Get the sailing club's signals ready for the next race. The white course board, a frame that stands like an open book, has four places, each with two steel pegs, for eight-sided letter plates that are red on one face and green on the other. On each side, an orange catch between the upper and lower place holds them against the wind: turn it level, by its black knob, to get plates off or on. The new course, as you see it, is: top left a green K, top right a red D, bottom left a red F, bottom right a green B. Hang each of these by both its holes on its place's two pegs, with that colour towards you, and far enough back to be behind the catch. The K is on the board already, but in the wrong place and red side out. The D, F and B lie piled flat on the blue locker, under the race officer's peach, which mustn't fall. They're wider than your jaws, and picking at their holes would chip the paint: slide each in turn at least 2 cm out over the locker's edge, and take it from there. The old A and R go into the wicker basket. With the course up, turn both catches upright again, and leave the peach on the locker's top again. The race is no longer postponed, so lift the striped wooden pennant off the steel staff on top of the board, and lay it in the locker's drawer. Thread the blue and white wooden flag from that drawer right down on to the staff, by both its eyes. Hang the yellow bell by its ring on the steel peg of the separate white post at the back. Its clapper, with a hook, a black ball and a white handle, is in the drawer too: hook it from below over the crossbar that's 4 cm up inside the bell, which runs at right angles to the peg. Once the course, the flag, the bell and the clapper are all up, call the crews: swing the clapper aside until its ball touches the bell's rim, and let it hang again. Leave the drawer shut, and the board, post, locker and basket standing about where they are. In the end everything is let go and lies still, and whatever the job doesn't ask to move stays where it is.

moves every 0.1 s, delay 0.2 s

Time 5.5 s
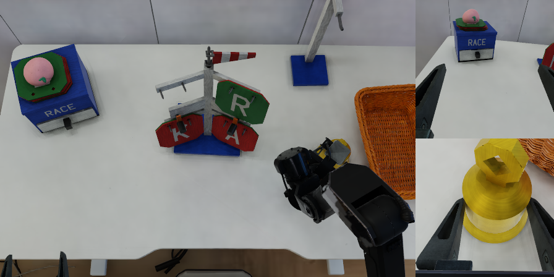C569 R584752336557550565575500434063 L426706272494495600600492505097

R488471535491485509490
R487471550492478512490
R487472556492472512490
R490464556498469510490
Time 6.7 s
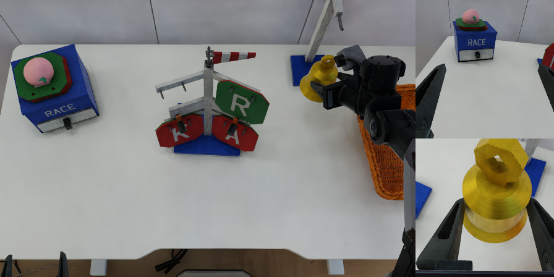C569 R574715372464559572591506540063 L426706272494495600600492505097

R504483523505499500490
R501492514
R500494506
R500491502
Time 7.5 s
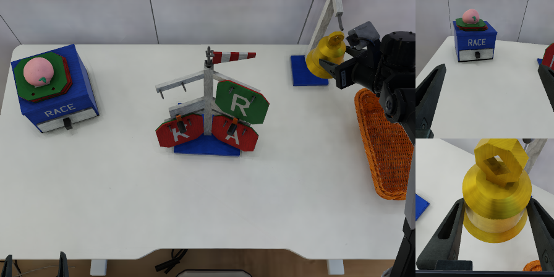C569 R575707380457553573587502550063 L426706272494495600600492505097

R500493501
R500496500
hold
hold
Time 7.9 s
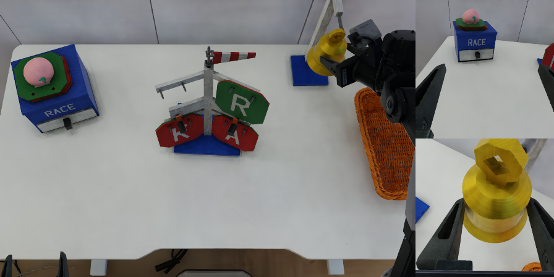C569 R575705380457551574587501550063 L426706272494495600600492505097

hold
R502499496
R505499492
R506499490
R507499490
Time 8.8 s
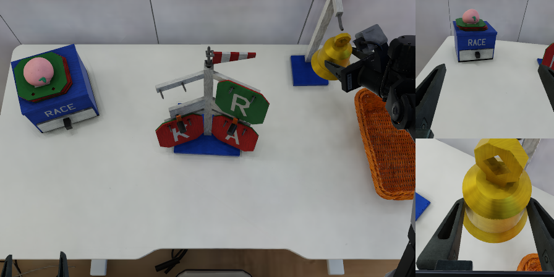C569 R577704377457551575587500549063 L426706272494495600600492505097

hold
hold
R502498505
R503495511501501500490
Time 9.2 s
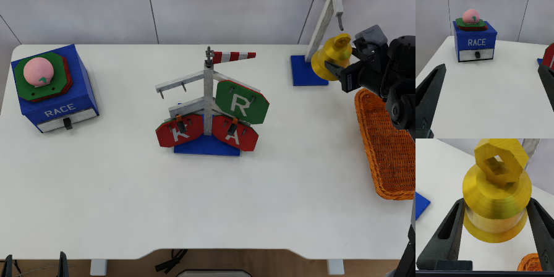C569 R577704377457551575587501549063 L426706272494495600600492505097

R502497514
R501503512
R501507511
R501507511
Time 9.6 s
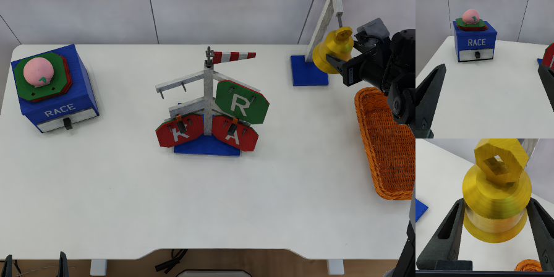C569 R578702380457549576587499549063 L426706272494495600600492505097

R500507510
R500506510
R500506511
R500505513
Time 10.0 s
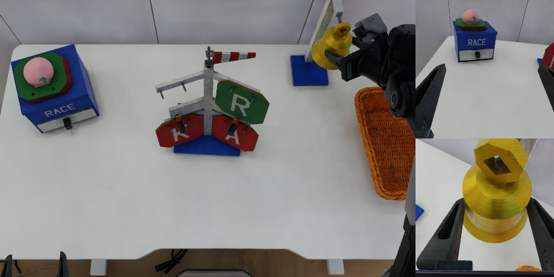C569 R578703383457550576587500549063 L426706272494495600600492505097

R500506511
R499508509
R499507505
R499505503
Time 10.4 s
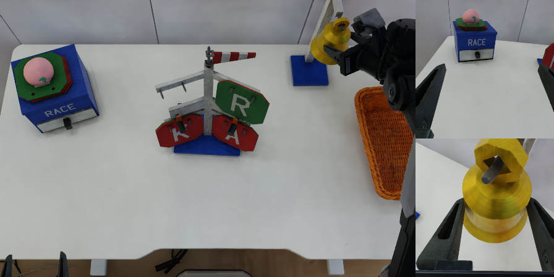C569 R578704387457549576587500549063 L426706272494495600600492505097

R500503501
R499502501
R499503501
R499503501
R500503500
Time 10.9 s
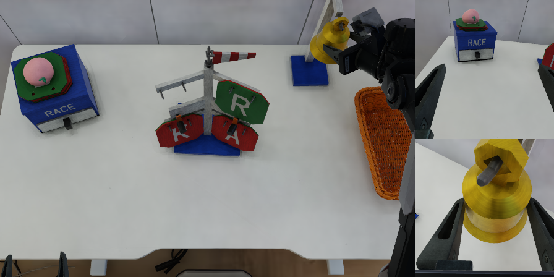C569 R578705388457549576587500549063 L426706272494495600600492505097

hold
hold
hold
R500500500500500500535 L501498507493501500460
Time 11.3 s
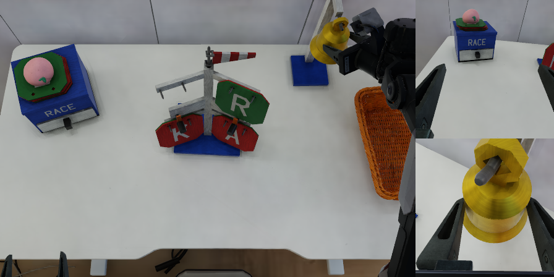C569 R578706388458550576587500549063 L426706272494495600600492505097

R500500500500500500535 L501497515486503500460
R500501500500500500530 L506497528478504503460
R500503499499500500510 L514498537475507506468
R500503499 L516502546474502511480
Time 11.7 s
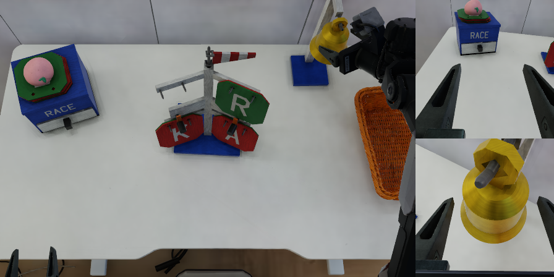C569 R578705389458549576587499549091 L426706275496506600600493505059

R500502500 L523504550476502514492
R505496490 L546507553480507518500
R510490481 L550509557483504520500
R516480471 L556512553489503520500
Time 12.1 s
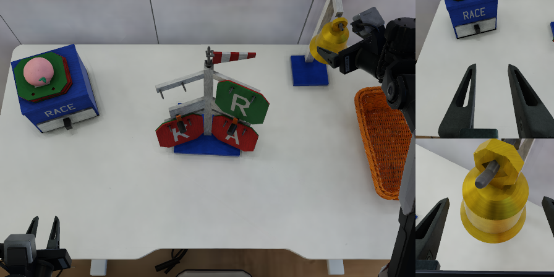C569 R578705388458549576587500549096 L430705291494535593600507504034

R520475466 L555511549495500518500
R517474462 L558512542500500514500
R513475460501501500500 L558511540503499512500
R502476450504502501500 L560513536506498510500
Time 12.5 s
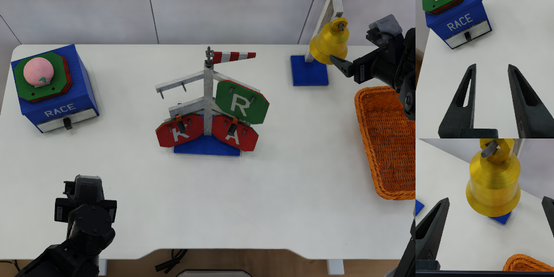C569 R583699380458549576587500549096 L446708309485544589596529502034

R494476441506503502500 L561514534508497508500
R489481433506504502500 L562518529510497505500
R489486432507504502500 L562521526512496502500
R487496430506503503500 L557524520512496500500
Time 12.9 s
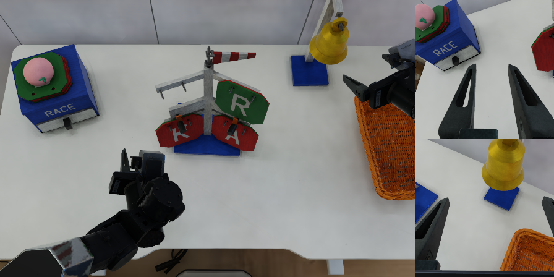C569 R585690362459545579588499547096 L466711324475533591590542510034

R489503430506503503500 L553527516512496499500
R490511431506503503500 L536523516509497499500
R491516433506502503500 L522520518506498499500
R493519443505502502500 L504511522503498499500
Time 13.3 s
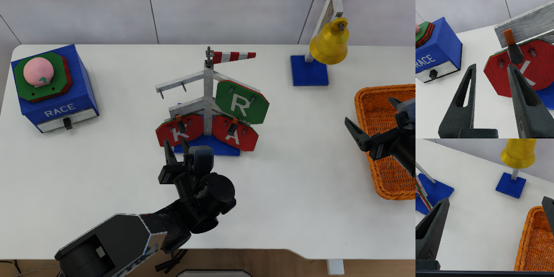C569 R582686336462536585591499541096 L487718333468517593589540523034

R495519453504502502500 L495505526
R495515466503501502500 L491502525
R497513476 L492502522
R498507488 L496503512
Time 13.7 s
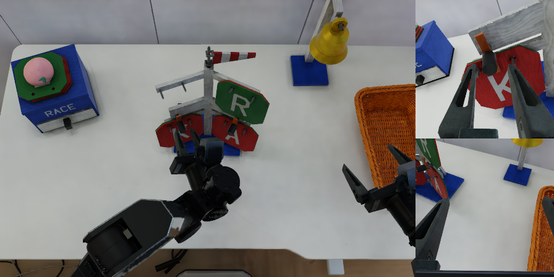C569 R580692314464528589593500538096 L492724341467512594588539526034

R499503495 L498502505
hold
hold
hold
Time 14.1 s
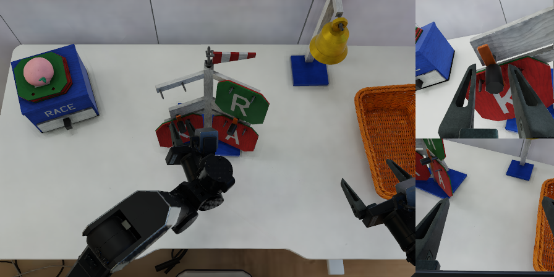C569 R580695308464527589593500537096 L489724346466512593588538527034

L500500500500500500465
L500500500500500500465
L500500500500500500479
L500500500500500500485
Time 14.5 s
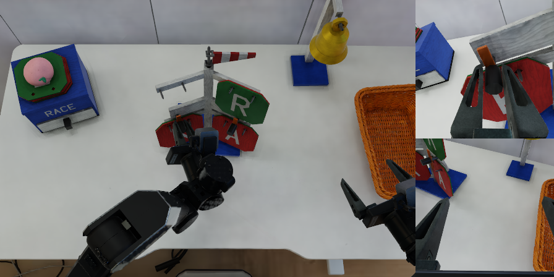C569 R580695308464527589593500538096 L489724346466512593589538527021

L500500500500500500485
L500500500500500500485
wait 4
L500500500502499493490
L500500500505498486490
L500500500508497477490
L500500500510496470490
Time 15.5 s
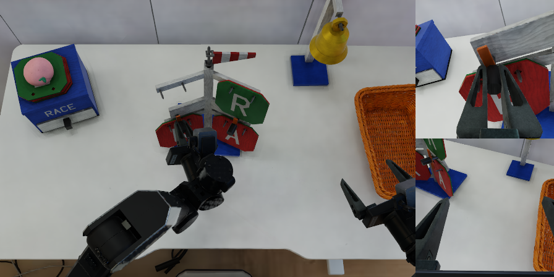C569 R580695308464527589593500538096 L489724346466512593591531529015

L500500500512496463490
L500500500513495460490
L500500500514495459490
L500500500514495459490
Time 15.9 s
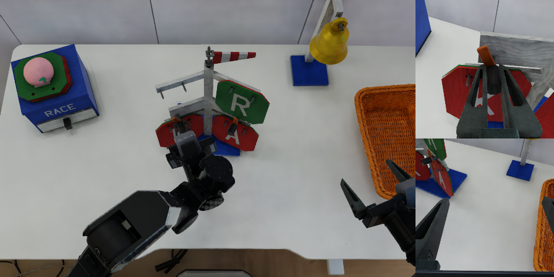C569 R580695308464527589593500538096 L490724346466512593593489535015

L500500500513495461490
L501500500512496465490
L501500500509497472490
L500500500508497476490
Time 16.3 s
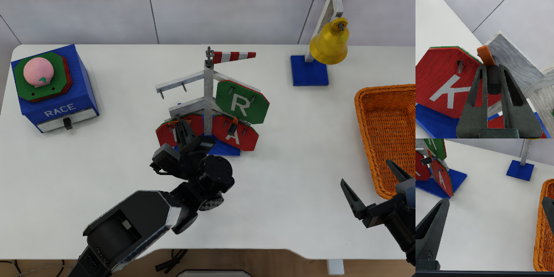C569 R580695308464527589593500538096 L490724346466512593562428532015

L500500500506498483490
L501500500504499488490
L501500500502500493490
hold
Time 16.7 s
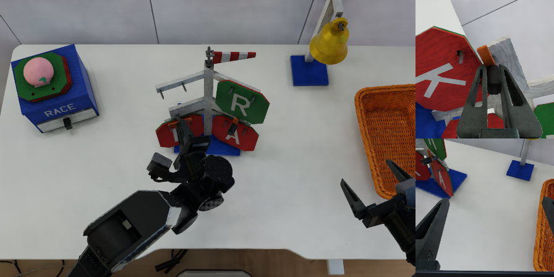C569 R580695308464527589593500538096 L490724346466512593535410525015

hold
hold
L500500500500500500519
L500500500500500500519
L500500500500500500516
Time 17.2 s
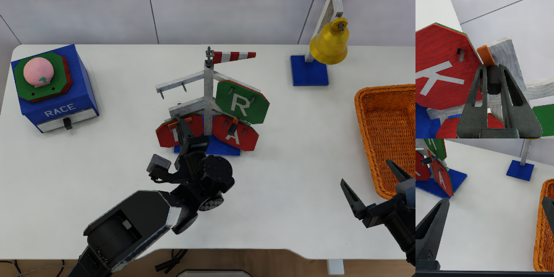C569 R580695308464527589593500538096 L490724346466512593532408523016

hold
hold
hold
hold
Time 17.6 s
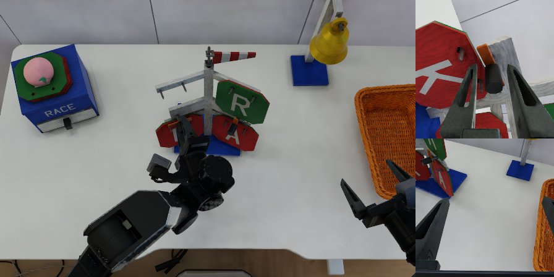C569 R580695308464527589593500538096 L490724346467512593532408523032

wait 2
L504498489
L507497477
L516497470499505504500
L521498469498510507500
L522501481498517514500
L522502493499523519500
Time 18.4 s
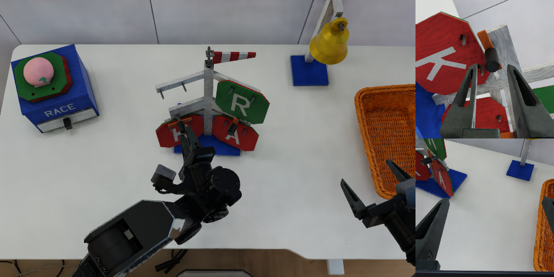C569 R580695308464527589593500538096 L494723339469512594535409523032

L518502499501525521500
L517505499501525523500
L517504498501525523500
L518503497502526523500
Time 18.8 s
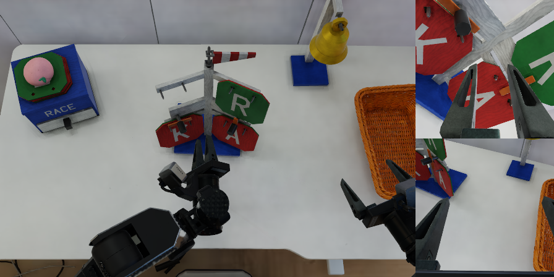C569 R580695308464527589593500538096 L504722335499508600564424507032

L515501496503524522500
L513497496504522520500
L513496503504517515500
L512497510504512511500
